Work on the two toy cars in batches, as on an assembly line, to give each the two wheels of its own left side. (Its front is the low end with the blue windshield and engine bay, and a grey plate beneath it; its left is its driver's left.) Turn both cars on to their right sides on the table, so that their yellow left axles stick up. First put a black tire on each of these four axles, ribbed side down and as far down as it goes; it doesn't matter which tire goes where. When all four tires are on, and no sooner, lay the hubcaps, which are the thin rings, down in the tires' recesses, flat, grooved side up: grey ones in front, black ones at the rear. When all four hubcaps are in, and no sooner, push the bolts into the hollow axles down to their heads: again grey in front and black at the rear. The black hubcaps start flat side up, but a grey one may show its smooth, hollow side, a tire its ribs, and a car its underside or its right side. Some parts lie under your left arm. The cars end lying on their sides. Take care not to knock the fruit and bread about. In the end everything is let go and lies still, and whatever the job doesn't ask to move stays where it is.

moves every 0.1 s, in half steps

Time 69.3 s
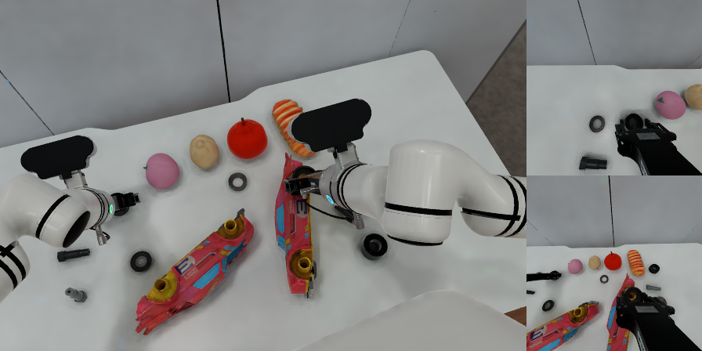C563 R516659327479585548595507530047e585599287 L429687327488590542596500529057e426587247

R499506502
R497504501
R497504503
R494504504
R494502504498500499490
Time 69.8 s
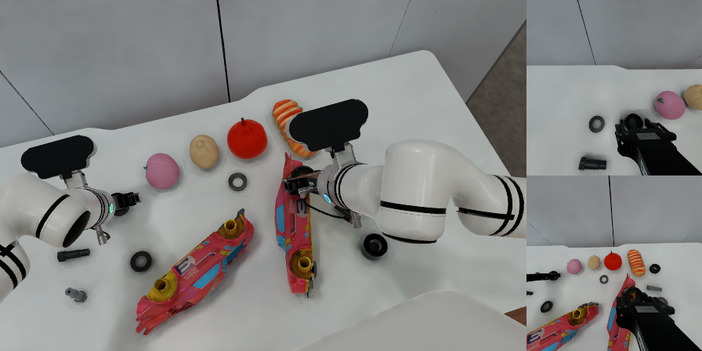C563 R516661328479586547595506530047e584599287 L429687327488590542596500529057e426587247

R494502504493500495490
R494504504490502494490
R494502504481502488490
R495502502475500482490
R493502502475500482490
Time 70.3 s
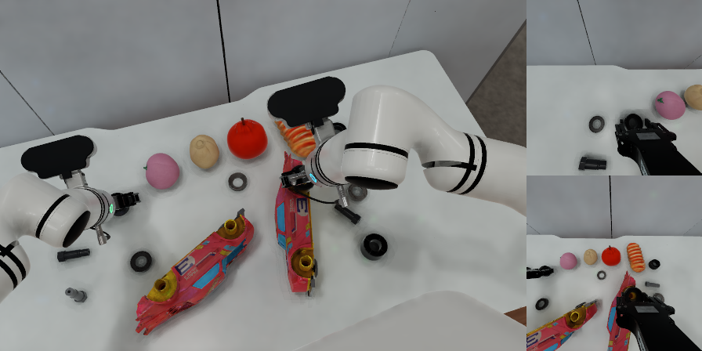C563 R515662329490594534596500529047e575594292 L429687327488590542596500529057e426587247

R493506502477500482490
R496504500487502490490
R494498500
hold
hold
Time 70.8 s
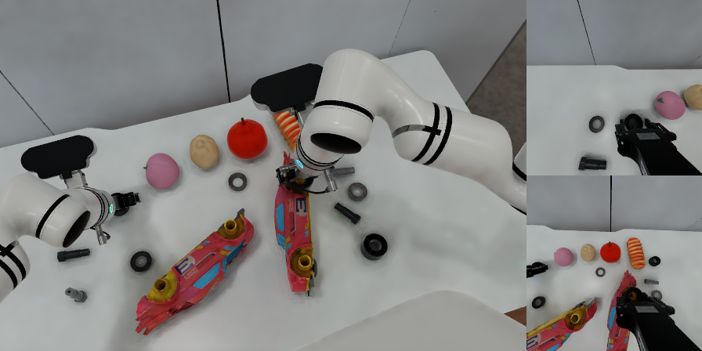C563 R515662329496596526596496528047e568590294 L429687327488590542596500529057e426587247

hold
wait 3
R501500498500500500514 L500500500500502500460
R500500500500500500508 L500500500500502500460
R500502500500498500506 L498500499500500500460
L496500499500500500460
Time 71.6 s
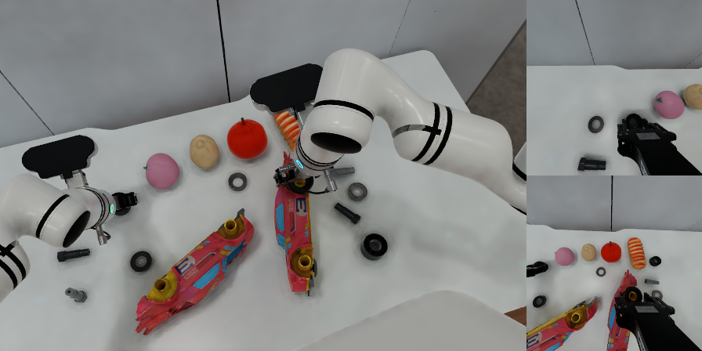C563 R514662329496596526596497529055e568590294 L429687327488590542596499528045e425587247

L496500499500500500460
hold
hold
hold
R516488519502498501500 L500470500
R530476540504494501500 L500440500
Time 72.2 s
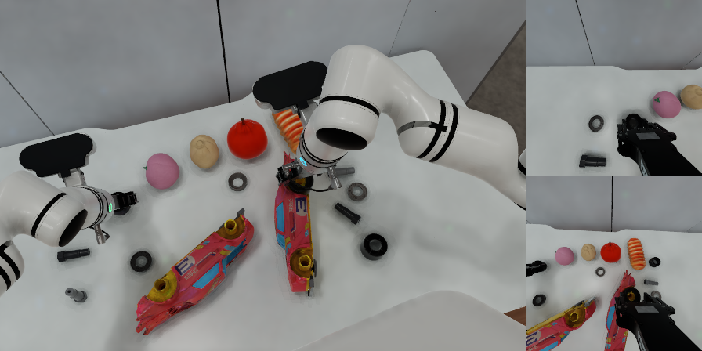C563 R516661331495596526595497531055e570590295 L430683326489590542596499528045e424585246

R540470552506496502500 L495424502
R526480532 L493452502
R530496533507496503500 L495452502497510503490
R537508543510492502500 L498438499490518503490
R554512554513496501500 L497420507493518502490
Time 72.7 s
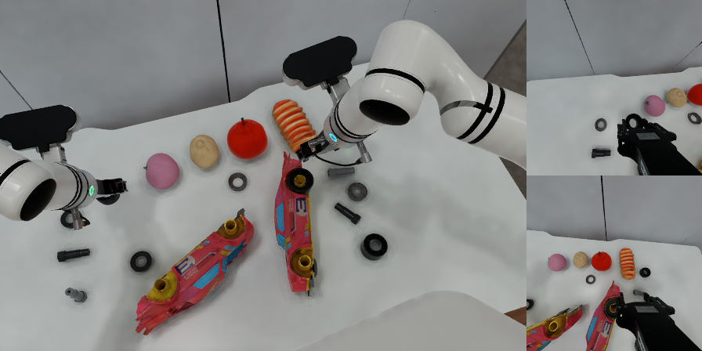C563 R524659341491594532593496536055e580588295 L429668326491592539598501519045e418576247

R534506535508498501500 L498450506497510501490
R534512535506496500500 L521466491495512502490
R536518546507492503500 L548468476490518503490
R550522552508494501500 L556462479493520502490
R546528548506494502500 L555472474493520502490
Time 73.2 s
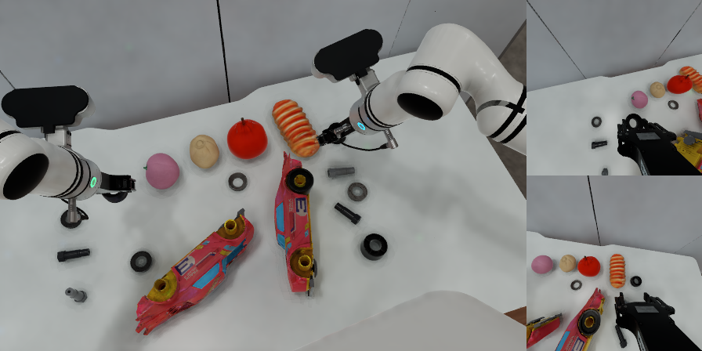C563 R533663352487592538591495542055e589590293 L438659322495594534600503505045e417569248

R540534546504492506500 L560482472493520502490
R538540545502492505500 L566488470493520502490
R528526528 L540492481496514500490
R514534518500496504500 L543496483496514500490
R508550518500490506500 L556496473494518500490
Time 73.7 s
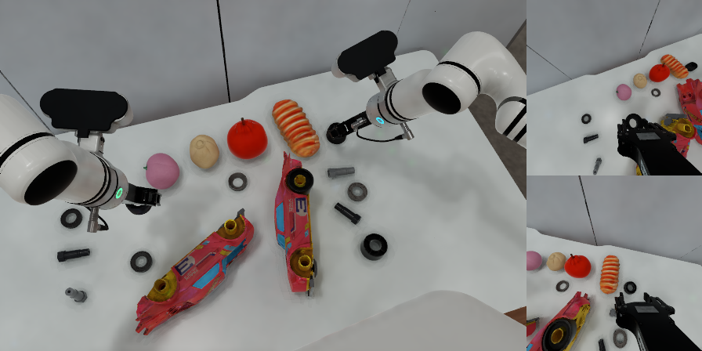C563 R539672361481590539587497550055e592592290 L451657315499596530599504490045e418567251

R517566517498492506500 L573496468494522500490
R506540511500496506500 L544498481496512500490
R499514502 L546498482496514499490
L556498473496518500490
L572498466494522500490
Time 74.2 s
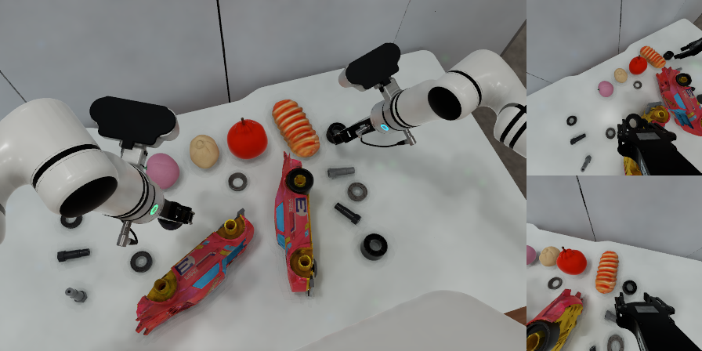C563 R541679362477590538585500552055e592594289 L464656308504597525597503475045e422567254

L547498480496514499490
L547500480496514499490
L556500473494518500490
L573500467494524498490
L547500480496514499490
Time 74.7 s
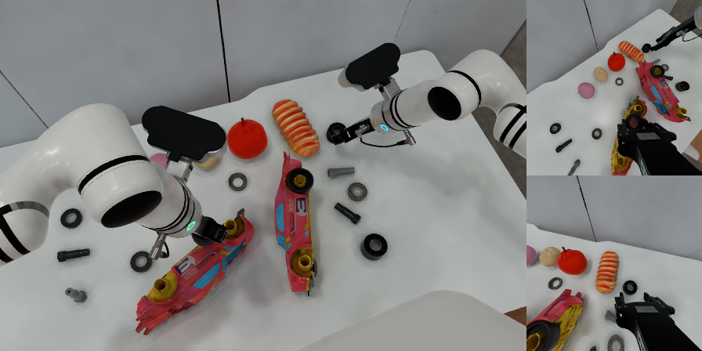C563 R541679362477590538585500552055e592594289 L478656302508598520592500462045e427568258

L546500477496514499490
L557500471496518499490
L572500464494524498490
L545500479496514499490
L545500479496514499490
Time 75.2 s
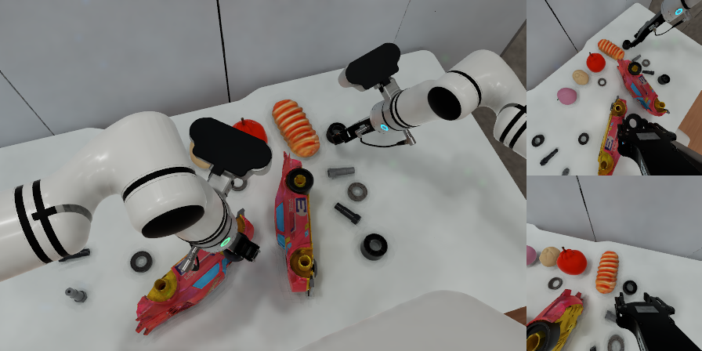C563 R541679362477590538585500552055e592594289 L490656296512598515586497449045e433569262

L557500471496518499490
L567500466495520496490
L546500477497514497490
L535500482498512499490
L534498483498512499490
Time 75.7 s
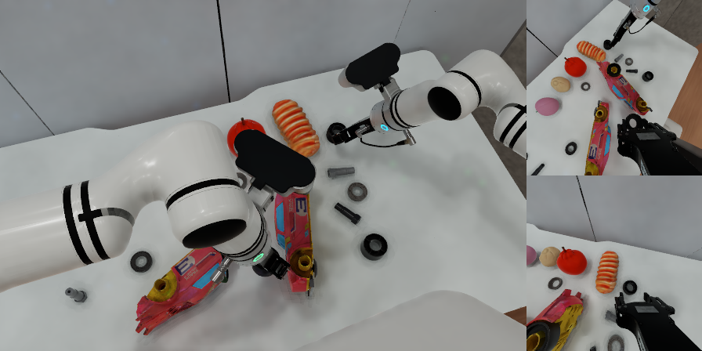C563 R541679362477590538585500552055e592594289 L501656290516598511579494439045e439570265

L534500483499512497490
L527500487498508499490
L524500488498506499490
L519500490498506499490
L516500491498506499490
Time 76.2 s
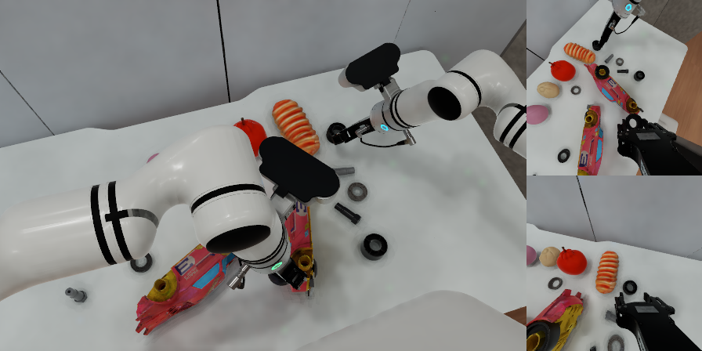C563 R541679362477590538585500552055e592594289 L507656287517598508575493434045e442570266

L517498494501506498490
L518498492
L518500492500504500490
L511500494
L503500497
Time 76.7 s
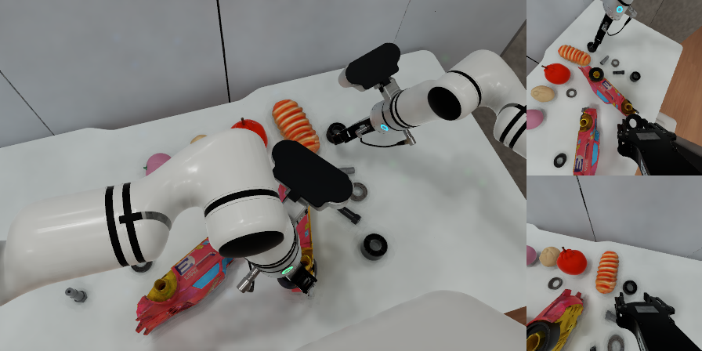C563 R541679362477590538585500552055e592594289 L510656286518598508573492432045e444570267

hold
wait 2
R499502504 L506502502
R498506506 L510502508
R493506508 L512502509
R491506507 L513502510499502497490
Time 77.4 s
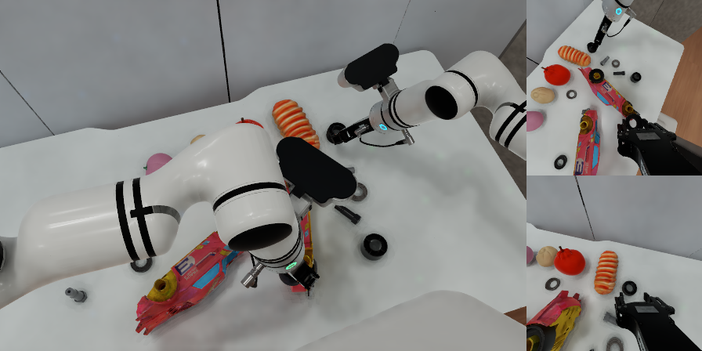C563 R541680364477590538585500552055e590594289 L511657287518598508572492432045e446570267

R490504509 L513502510
R493504508 L513500511
R492504510 L513500510
R493506508 L515502510
R491506507 L513502510
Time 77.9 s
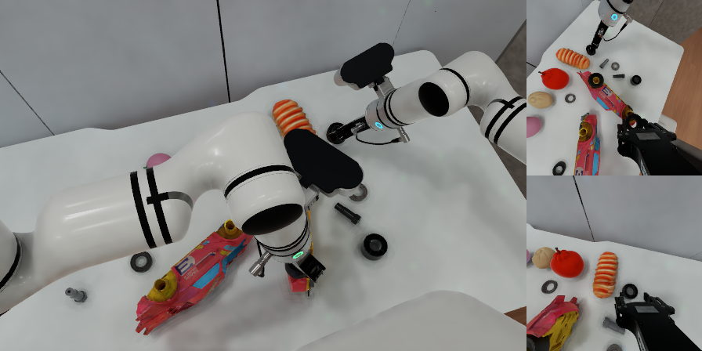C563 R540682366477590538585500552055e587594290 L513657290518598507572492431045e449571268

R491506507 L513500510
R490506509 L513500510
R493502506 L510500506
R494504504 L509502504
R493510506 L509504506
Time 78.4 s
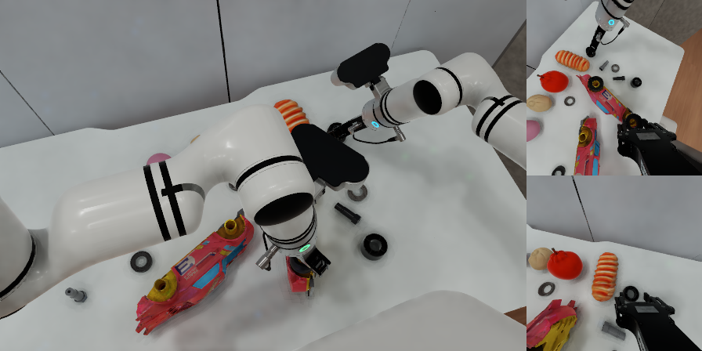C563 R539684367477590538585500552055e584594291 L515658292518598507572492431045e451571269

R491512505 L510506506
R490510505 L510506506
R491508505 L509504506
R495504502 L505508504
R496500500 L504512501
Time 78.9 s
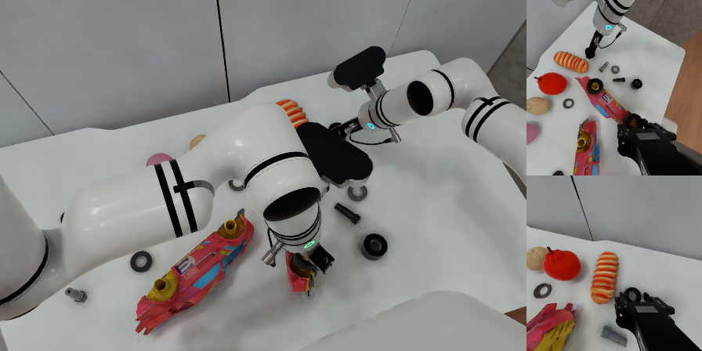C563 R538686368477590538585500552055e580594292 L517659294519598507572491431045e453572269

L503512499
L501508498
L499506497
L497506497
L498504495
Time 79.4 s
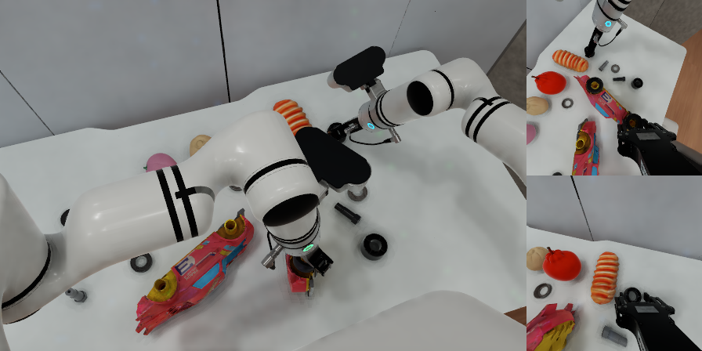C563 R538686368477590538585500552055e580594292 L517661293519598507572491431045e452573268

L498504495
L498504495501498498490
L495504496507498494490
L493506495512500492490
L493506497518498488490
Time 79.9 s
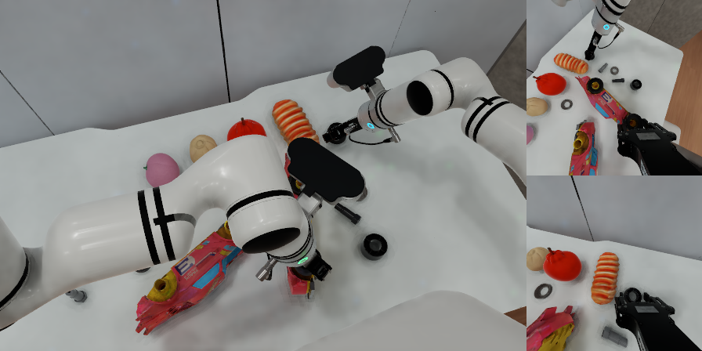C563 R538686368477590538585500552055e580594292 L517661292524596514572492431045e447575266

L491506496523498485490
L491510496526498484490
L494512500526498482490
L496506500515498489490
L496500500
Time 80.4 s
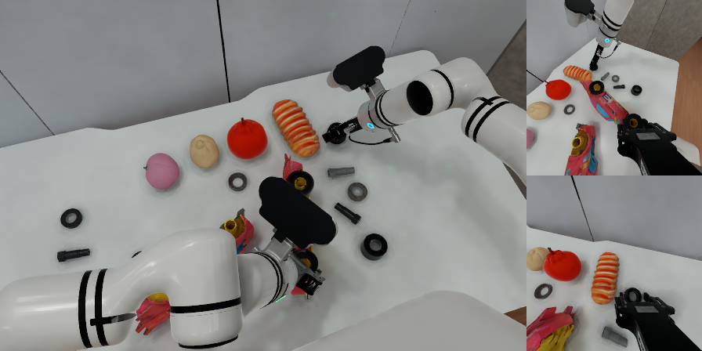C563 R538686368477590538585500552055e580594292 L516663291534589531572497431045e436582258

hold
hold
hold
R500500500498500499460 L499500502500500500514
R500500500498500499460 L499500502500500500513
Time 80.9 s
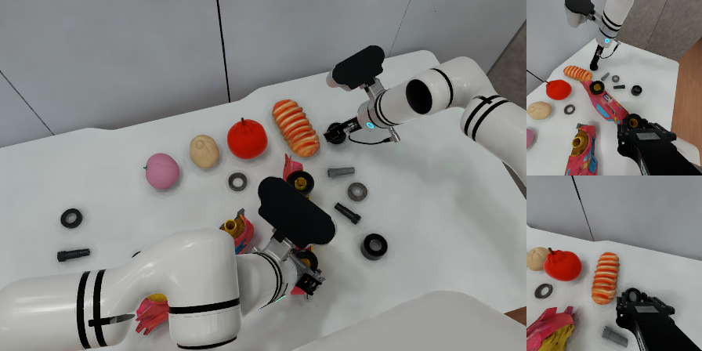C563 R537686368477590537585500552045e580594292 L516663291534589531572497431050e436582258

R502500501500500500460 L500500500500500500511
R502502501500500500460
R504500501501500498460
hold
hold
